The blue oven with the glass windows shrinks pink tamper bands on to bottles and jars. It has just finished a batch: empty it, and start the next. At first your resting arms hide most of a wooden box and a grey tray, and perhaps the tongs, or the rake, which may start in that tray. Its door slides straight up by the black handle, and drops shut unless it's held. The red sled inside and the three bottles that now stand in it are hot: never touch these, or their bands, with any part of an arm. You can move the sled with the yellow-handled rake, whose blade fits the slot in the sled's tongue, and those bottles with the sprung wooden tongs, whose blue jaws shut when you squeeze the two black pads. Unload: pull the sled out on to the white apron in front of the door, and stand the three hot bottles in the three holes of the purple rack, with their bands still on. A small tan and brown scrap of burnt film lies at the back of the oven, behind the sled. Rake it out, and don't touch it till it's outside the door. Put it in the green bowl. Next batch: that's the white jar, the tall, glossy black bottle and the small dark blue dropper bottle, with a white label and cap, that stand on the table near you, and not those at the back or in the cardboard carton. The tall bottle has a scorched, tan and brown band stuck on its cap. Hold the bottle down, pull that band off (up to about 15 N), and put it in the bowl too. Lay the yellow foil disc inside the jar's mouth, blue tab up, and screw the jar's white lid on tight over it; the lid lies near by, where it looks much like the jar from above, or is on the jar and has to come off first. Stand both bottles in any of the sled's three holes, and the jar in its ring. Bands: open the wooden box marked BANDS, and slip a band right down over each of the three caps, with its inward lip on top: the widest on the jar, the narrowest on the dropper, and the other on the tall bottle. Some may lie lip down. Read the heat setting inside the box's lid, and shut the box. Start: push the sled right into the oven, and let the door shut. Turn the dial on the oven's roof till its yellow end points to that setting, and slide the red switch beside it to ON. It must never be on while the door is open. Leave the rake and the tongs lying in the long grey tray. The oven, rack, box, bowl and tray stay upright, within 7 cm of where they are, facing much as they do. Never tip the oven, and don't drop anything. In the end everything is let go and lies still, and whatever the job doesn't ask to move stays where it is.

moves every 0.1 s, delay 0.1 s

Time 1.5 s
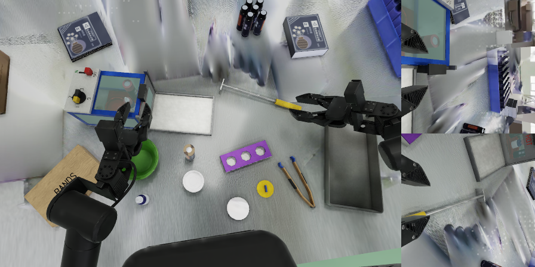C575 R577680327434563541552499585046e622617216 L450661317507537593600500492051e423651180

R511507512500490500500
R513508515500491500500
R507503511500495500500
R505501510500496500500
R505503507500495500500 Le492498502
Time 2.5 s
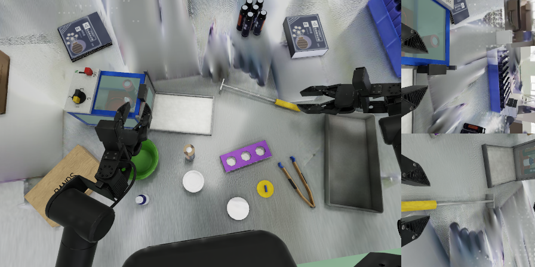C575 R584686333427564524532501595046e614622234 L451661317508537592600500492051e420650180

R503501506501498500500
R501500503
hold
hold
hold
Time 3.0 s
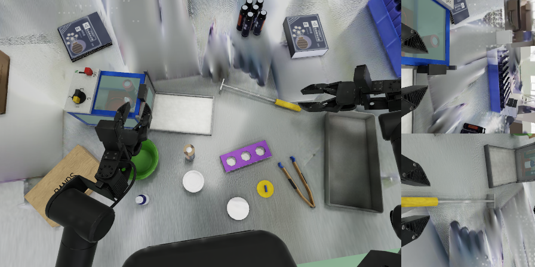C575 R585686335427564523530500595046e611624238 L451661317508537592600500492051e420650182

R493514502 L501505512
R487528503500499500500 L502510524
R486528502 L502509525
R489524503 L503506521
R491523504 L503506519
R492523502 L503505516
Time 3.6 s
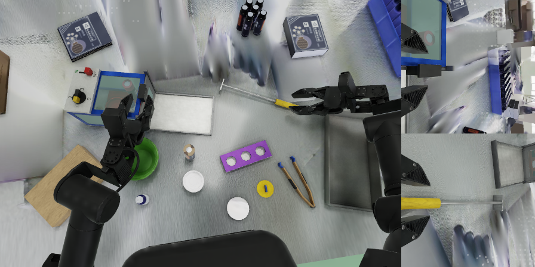C575 R580699335427564523529500596046e605627243 L451666327507537592600500492051e421652189

R495519502 L502504513e497501513
R497515502 L501502507500500500460e495499508
R497512502 L500501503500500501460
R499506502500500501460e490498514 L501500500500500500460
R500501501500500501460e494498509 L500500500500500500477
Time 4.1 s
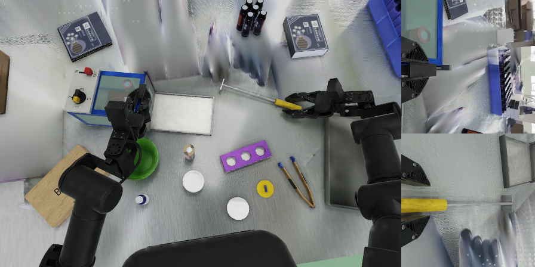C575 R578706336426564522529500596042e599629248 L452667331507537592600500492022e420653194

R500499502500500500463 L500500500500500500480
R500499501500500500481 L500500500500500500480
R500500500500500500481 L500500500500500500480
R500500500500500500481
L500485500
L500470500
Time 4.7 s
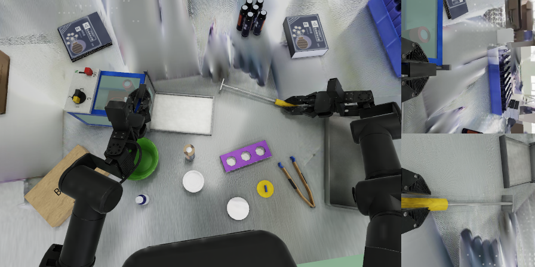C575 R578706336426564522529500596020e598628250 L452666331507538592600500492021e420653194

R500492501 L500459501
R500485501 L500458501
R501487500 L500471501
R501473499 L499470501e500500516
R501455499 L500463501e502500524
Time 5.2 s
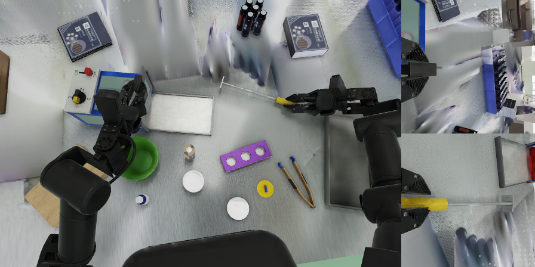C575 R578701336426564522529501596020e602628246 L452652330507539592600500492021e422654201

R502464500 L499463502
R501489499 L499472502
R500502498 L499479502
L499485502e492497509
L499487502e487495508
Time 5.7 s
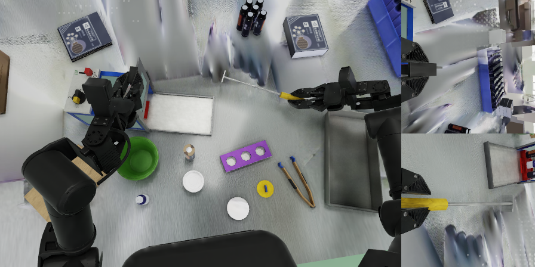C575 R578691336426564522529500596020e609626240 L452640330507539592600500492021e424654210

L499488502
L500488502
L499488501
L499488501e487494507
L499488501e483493507
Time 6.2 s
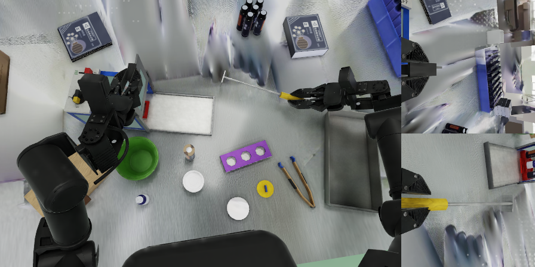C575 R578691336426564522529500596020e609626239 L452636330507538592600500492021e421652213

L499492502
L499495502
L499497501e495498501
L499497501e495498500
L499497501
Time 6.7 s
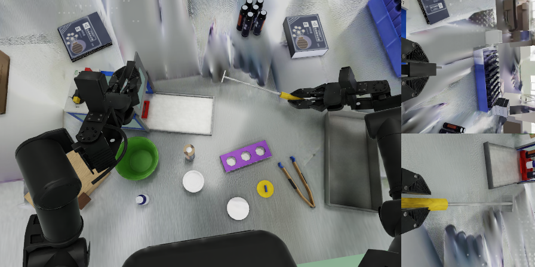C575 R578691336426564522529500596020e609625239 L452635330508538592600500492021e417651215

L500498501
L500498501
L499498501
L499498501
L499498501
L499498501
L499498501
L500498501
L500498501
R481488497500499499490 L499498501
R463476493500497499490 L499498501
R453469489501495498490 L499498501
R454471489501495498490 L500498501
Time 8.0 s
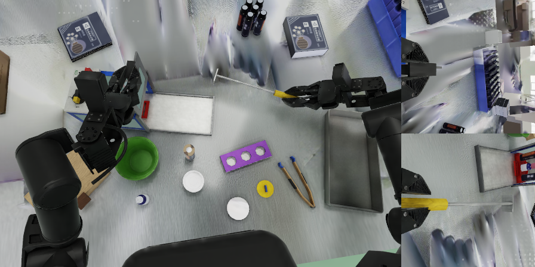C575 R569685335426564521527500596020e612624236 L452635330508538592600500492021e417651215

R459475490501495498490 L500498501
R465480492501496499490 L499498501
R472485494 L499498501
R470491494501497499490 L499498501
R466495493501496498490 L500498501
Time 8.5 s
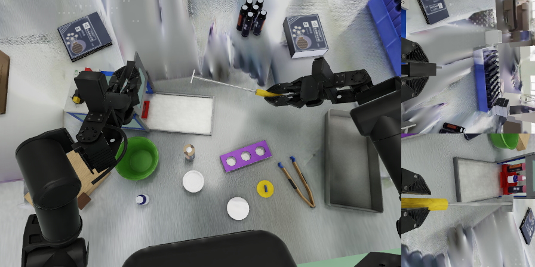C575 R551674331427566518522498598020e614623233 L452635330508538592600500492021e417651215

R463503493501495498490 L500498501
R463510493501495498490 L499498501
R470512494501496498490 L499498501
R470512494501496499490 L499498501
R468514495501496499490 L500498501
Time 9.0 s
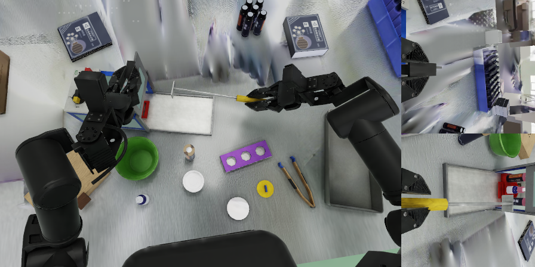C575 R534678327428568514515495599020e610626236 L452635330508538592600500492021e417651215

R469514494500496499490 L500498501
R469514495501497499490 L499498501
R469514496501497498490 L499498501
R470513494500496499490 L499498501
R474509498 L500498501
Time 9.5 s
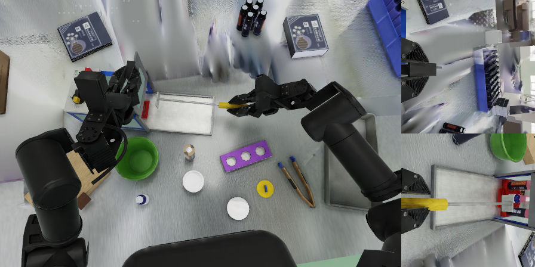C575 R521685325429570511509494599020e604631239 L452635330508538592600500492021e417651215

R480508501 L500498501
R483507501 L499498501
R489504501 L499498501
R491503502 L499498501
R492503502 L500498501
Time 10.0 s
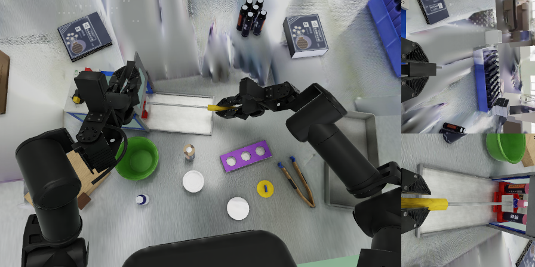C575 R512688325429569510508494599020e599634241 L452635330508538592600500492021e417651215

R491503501 L500498501
R492503502 L499498501
R493503502 L499498501
R493503502 L499498501
R493503501 L500498501
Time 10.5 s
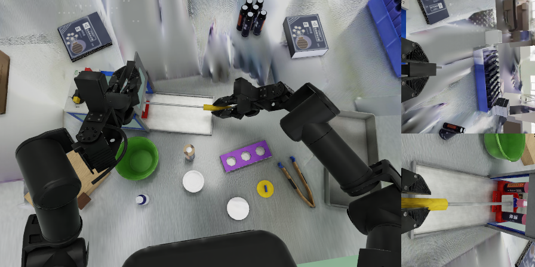C575 R509689325429569510508494599020e597635242 L452635330508538592600500492021e417651215

R495501501 L500498501
R498501501 L499498501
L499498501
L499498501
L500498501
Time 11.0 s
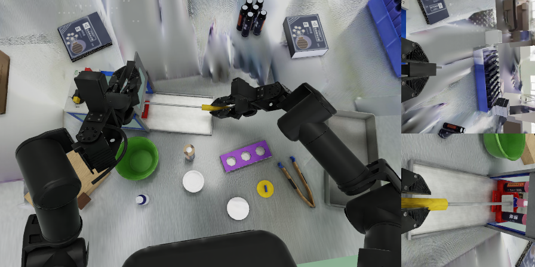C575 R508690325429570510508494599020e596636243 L452635330508538592600500492021e417651215

L500498501
L499498501
L499498501
L499498501
L500498501
L500498501
L499498501
L499498501
R497504499500500499490 L499498501
R494508499 L500498501
R492511499 L500498501
R493511499500500499490 L499498501
R499508499 L499498501
R504504499 L499498501
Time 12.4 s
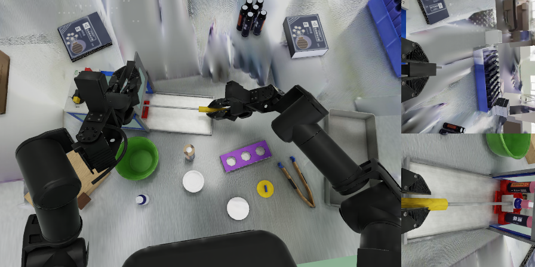C575 R505694325430571510508493599020e594637243 L452635330508538592600500492021e417651215

R508504499 L500498501
R509504499 L500498501
R509504499 L499498501
R509504499 L499498501
R506504498 L499498501
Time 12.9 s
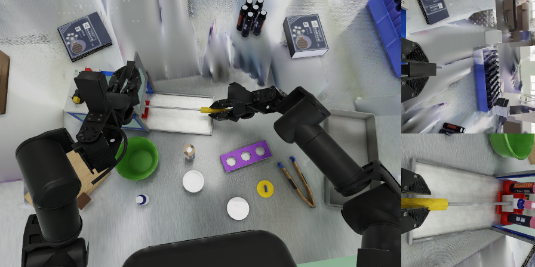C575 R507695325430570510507493599020e595637242 L452635330508538592600500492021e417651215

R505505497 L500498501
R503506496 L500498501
R503506495 L499498501
R502508497 L499498501
R502511500 L499498501
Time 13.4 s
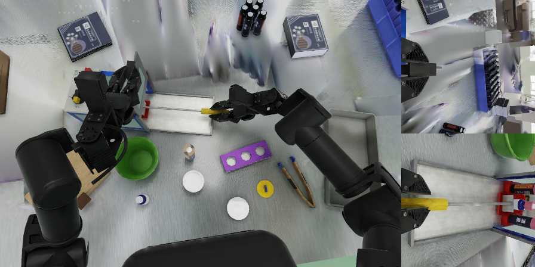C575 R507696324429570511508493599020e595637242 L452635330508538592600500492021e417651215

R509509500496500498490 L500498501
R515505499494500497490 L500498501
R521501500495501497490 L499498501
R524502499495501497490 L499498501
R528503498497501497490 L499498501
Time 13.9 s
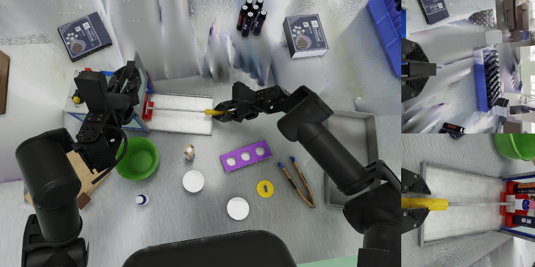C575 R512698324431572506507499600020e596635243 L452635330508538592600500492021e417651215

R529502498 L500498501
R535503496499501498490 L500498501
R539503496499501497490 L499498501
R529503498 L499498501
R524502498 L499498501
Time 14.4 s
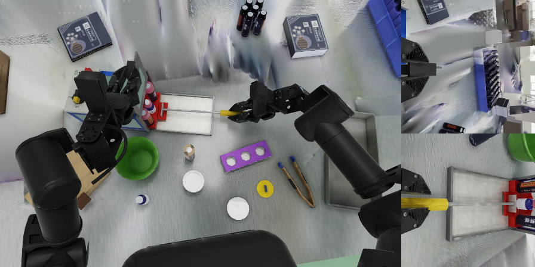C575 R526698323433574505508500600020e602632240 L452635330508538592600500492021e417651215

R525502497 L500498501
R531503497499500498490 L500498501
R531503497 L499498501
R535503496499501497490 L499498501
R540503495499501497490 L499498501
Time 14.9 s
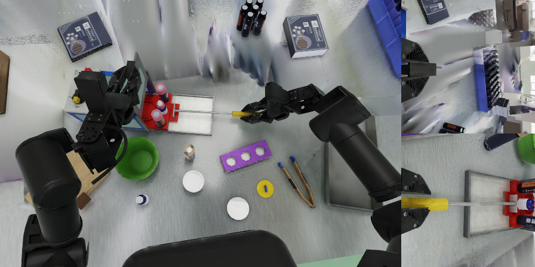C575 R539698322435575505507500600020e607628238 L452635330508538592600500492021e417651215

R529503497 L500498501
R525503497 L500498501
R525502497500501498490 L499498501
R531502497499501497490 L499498501
R531502497 L499498501
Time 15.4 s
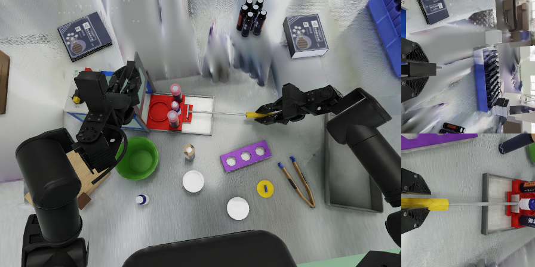C575 R551698321436577505507500600020e612625235 L452635330508538592600500492021e417651215

R531503496 L500498501
R531503496499501498490 L500498501
R530503496499501497490 L499498501
R528502497 L499498501
R523502497 L499498501
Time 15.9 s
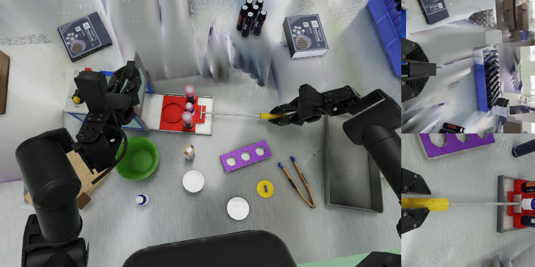C575 R563698320438578505507500600020e615622234 L452635330508538592600500492021e417651215

R517503498 L500498501
R509500498 L500498501
R504498499 L499498501
R502490499 L499498501
R501482500 L499498501
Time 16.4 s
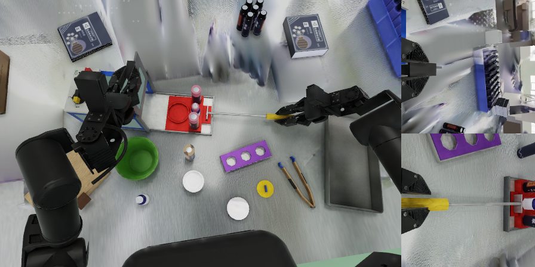C575 R567697319439579504508501600020e617619233 L452635330508538592600500492021e417651215

R502464502500500498490 L500498501
R502452503500500496490 L500498501
R501443506501500495490 L499498501
R500441506501500495490 L499498501
R500463504501499497490 L499498501
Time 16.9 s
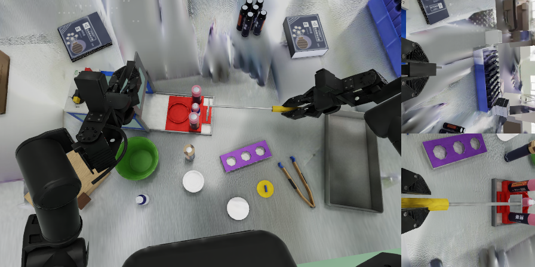C575 R567678320443582504509501600020e621612232 L452635330508538592600500492021e417651215

R501485503 L500498501
L500498501
L499498501
L499498501
L499498501
L500498501
L500498501
L499498501
L499498501
L499498501
L500498501
L500498501
R500477502500501498490 L499498501
R500454503499501496490 L499498501
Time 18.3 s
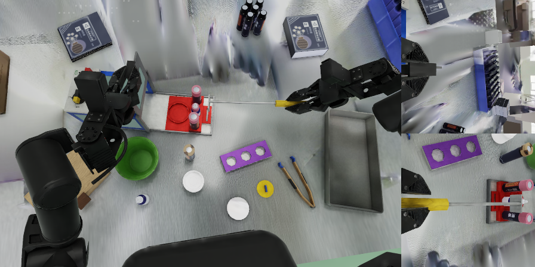C575 R568670321445584503509502600020e622608233 L452635330508538592600500492021e417651215

R498462505 L499498501
R498485505 L500498501
L500498501
L499498501
L499498501
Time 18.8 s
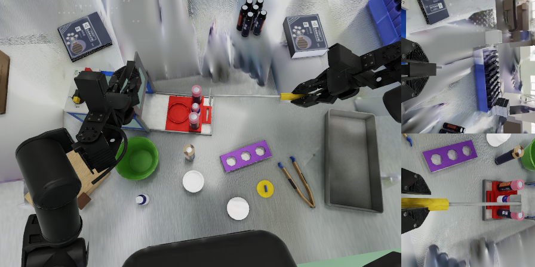C575 R567660322447585504508501600020e623605235 L452635330508538592600500492021e417651215

L499498501
L500498501
L500498501
L499498501
L499498501
L499498501
L500498501
L500498501
R486496502501497499490 L499498501
R472492505501494498490 L499498501
R465489505500493499490 L499498501
R465489506501493499490 L500498501
R464490506501493498490 L500498501
R466491505501494498490 L499498501
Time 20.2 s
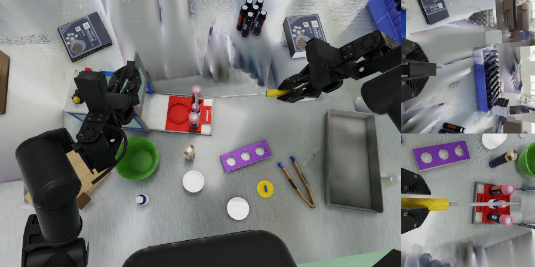C575 R553657324451587499499500600020e617609244 L452635330508538592600500492021e417651215

R466497505501496499490 L499498501
R465504504500497499490 L499498501
R467508502 L500498501
R468510502500499498490e486503516 L500498501
R468512503e485503516 L499498501
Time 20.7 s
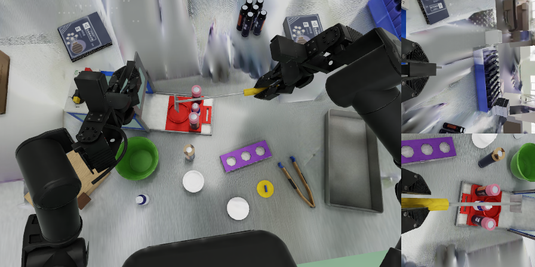C575 R538658326452588498495500600020e609613252 L452635330508538592600500492021e417651215

R468511501 L499498501
R468512502500499498490 L499498501
R467513502 L500498501
R468512501 L500498501
R468509502 L499498501
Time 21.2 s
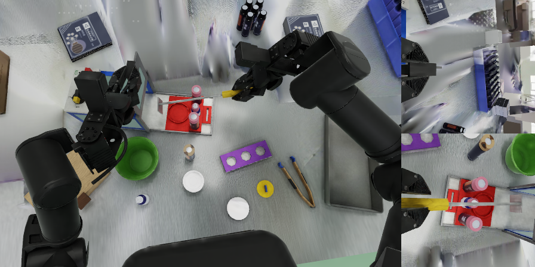C575 R522664327455589498494500600020e600616260 L452635330508538592600500492021e417651215

R466507503 L499498501
R466505503500499499490 L499498501
R466505503 L500498501
R464505503 L500498501
R466504502 L499498501
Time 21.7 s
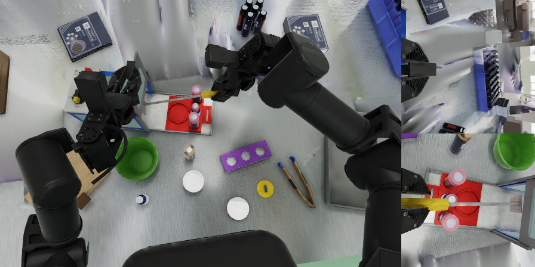C575 R504668329456590498494500600020e587618266 L452635330508538592600500492021e417651215

R467504503 L499498501
R466505504 L499498501
R467505502 L500498501
R467508502500500502490 L500498501
R466511504 L499498501
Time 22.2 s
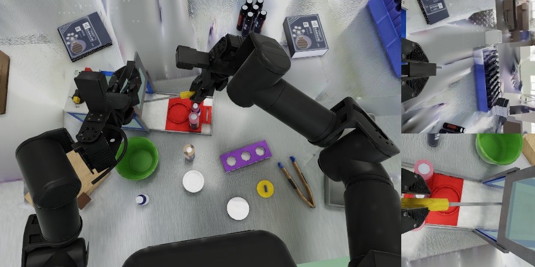C575 R488671330455589498494499600020e574620270 L452635330507538592600500492021e417651215

R470512502499500503490 L499498501
R472516501499499505490 L499498501
R472520503499500506490 L500498501
R474522500499500506490e485506498 L500498501
R476519500499500506490e488504499 L499498501
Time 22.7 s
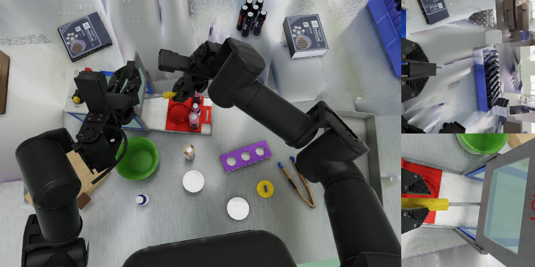C575 R474678332449586498494499600020e564624270 L452635330508538592600500492021e417651215

R480518502499500504490 L499498501
R480517501499500504490 L499498501
R481516499499500504490 L500498501
R490510499 L500498501
R492508499499500502490 L499498501
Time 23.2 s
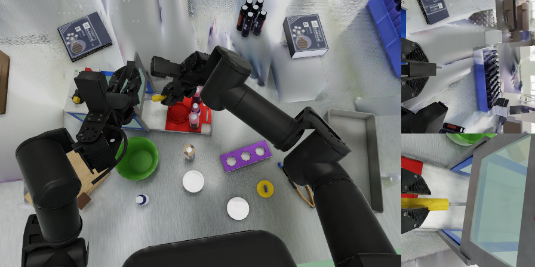C575 R465686332443582497494499600020e558626269 L452635330508538592600500492021e417651215

R490508501500500503490e497497502 L499498501
R489509500e496496503 L499498501
R496506500 L500498501
R496503501500499501490 L500498501
R494503500 L499498501
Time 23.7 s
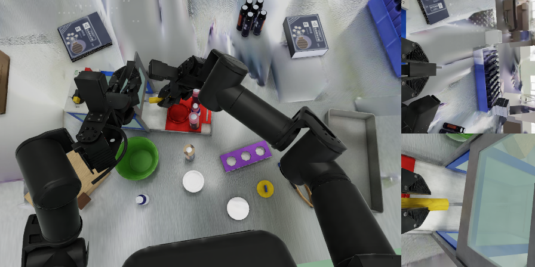C575 R461689333441580497494499600020e555625270 L452635330508538592600500492021e417651215

R494505500499500502490 L499498501
R494504500 L499498501
R494504500e499496503 L500498501
R494505499500500502490e500495504 L500498501
R498503501 L499498501
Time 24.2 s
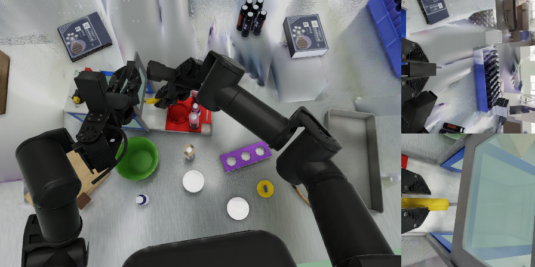C575 R458691332439579496494500600020e554625270 L452635330507538592600500492021e417651215

R502502501 L499498501
L499498501
L500498501
L500498501
L499498501
L499498501
L499498501
L500498501
L500498501
L499498501
L499498501
L499498501
R499504500500500499490 L500498501
R499508500 L500498501
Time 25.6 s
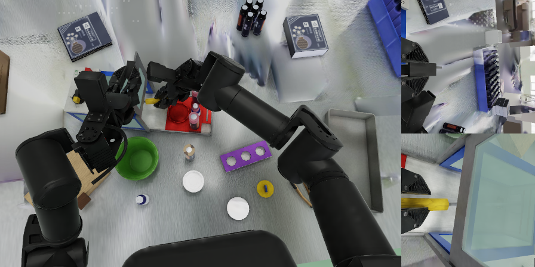C575 R458692333438579497494500600020e554624271 L452635330507538592600500492021e417651215

R498510500500500498490 L499498501
R497511500500500497490 L499498501
R503503498500500496490 L499498501
R509495498500500496490 L500498501
R513491499500500496490e514489507 L500498501
